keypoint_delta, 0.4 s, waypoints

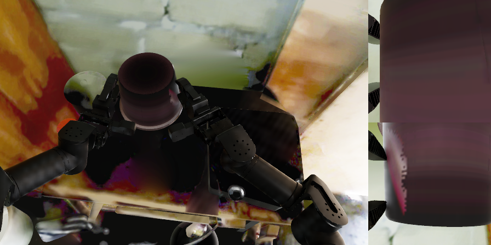R -15 740 549, -48 21 85, -9 -98 19, 60. L -239 744 581, 23 5 97, -14 99 -1, 58. Camera 995, 0 88 48, 100 0 0

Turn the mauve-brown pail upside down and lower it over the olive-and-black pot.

R492505503498490502497498496 L507505506506494503505485496
